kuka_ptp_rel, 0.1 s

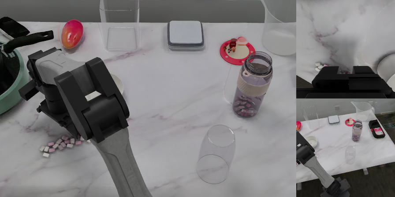R joints 17 124 93 -60 0 -16, 350 96 12, -2 0 -100, 54 -84 -1, 7. Camera -285 103 941, 59 -19 -79, -31 -95 0

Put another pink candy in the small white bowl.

PTP_REL {A1 -0.19, A2 -3.16, A3 0.17, A4 -0.19, A5 -0.10, A6 0.03}
GRIP(0.0)
